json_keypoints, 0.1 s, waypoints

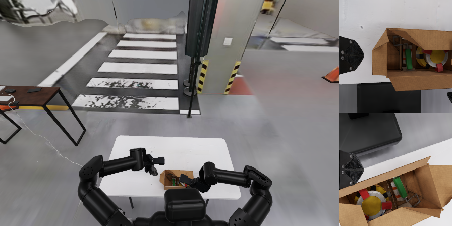R 272 -76 156, 11 29 -95, 94 -33 1, 0. L 376 155 184, -4 -29 -96, -100 0 5, 0. Camera -52 58 1299, 70 1 -71, 3 -100 2
{"right": {"points": [259.1, -110.3, 270.1, 262.7, -72.3, 155.9, 281.6, -78.9, 156.1]}, "left": {"points": [381.3, 189.9, 299.0, 366.2, 155.0, 184.8, 386.1, 155.0, 183.9]}}

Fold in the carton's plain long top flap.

{"right": {"points": [300.6, -108.2, 264.3, 303.6, -70.5, 150.0, 322.5, -77.0, 150.1]}, "left": {"points": [380.5, 190.8, 298.2, 365.6, 155.7, 183.9, 385.6, 155.9, 183.0]}}
